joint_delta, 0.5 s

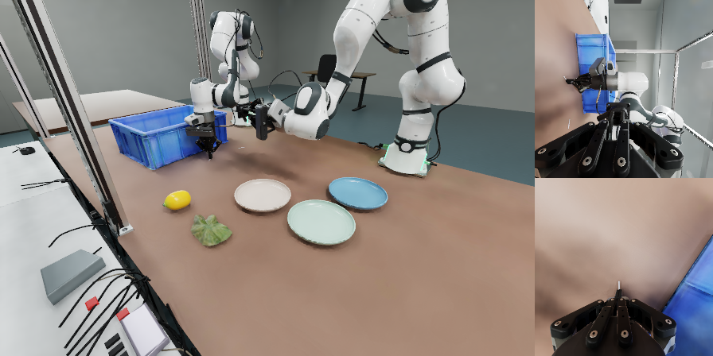R joints 48 32 -15 -118 17 149 -14, 495 -214 13, 0 0 -100, 56 -83 0, 2. L joints -41 23 7 -127 -121 105 62, 429 -10 250, 1 -100 0, 0 0 100, 18. Camera 1082 696 479, -64 -59 -49, -67 74 0

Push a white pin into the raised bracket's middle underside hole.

R529396470491443408499498 L496507499509494505500482
